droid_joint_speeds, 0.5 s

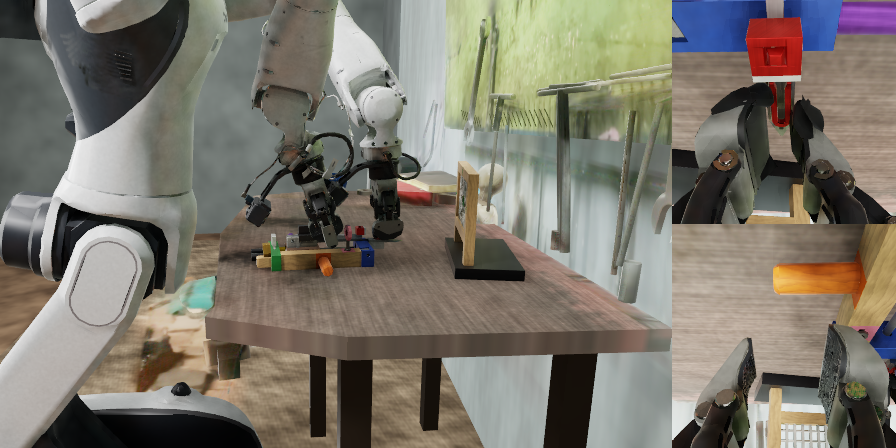R joints 29 -76 -57 -124 -84 -37 30, 308 -111 69, 30 1 -96, -5 100 0, 41. L joints -17 -99 54 -70 91 -36 20, 430 7 47, 7 0 -100, -4 100 0, 10. Camera 214 -1083 336, 10 97 -24, 99 -11 0

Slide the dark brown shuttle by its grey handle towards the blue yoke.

[0.00, 0.00, 0.00, 0.00, 0.00, 0.00, 0.00, 0.65, -0.06, 0.02, -0.01, -0.06, -0.01, -0.01, 0.01, 0.79]
